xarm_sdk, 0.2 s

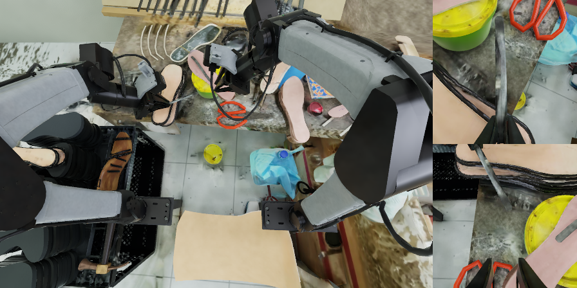R 353 1 144, 2 67 -74, 100 -1 2, 19. L 318 166 102, 23 -66 -72, -92 -39 7, 8. Camera 51 -19 586, 28 4 -96, 3 -100 -4
right.set_servo_cartesian([352.6, 0.9, 143.5, 178.8, -42.4, 90.0])
right.set_gripper_position(167)
left.set_servo_cartesian([318.5, 165.5, 102.5, 174.8, -44.0, -63.1])
left.set_gripper_position(68)

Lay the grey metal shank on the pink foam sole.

right.set_servo_cartesian([333.4, -1.1, 147.6, 181.5, -44.2, 94.8])
right.set_gripper_position(165)
left.set_servo_cartesian([318.3, 136.2, 120.4, 179.1, -47.5, -78.9])
left.set_gripper_position(34)
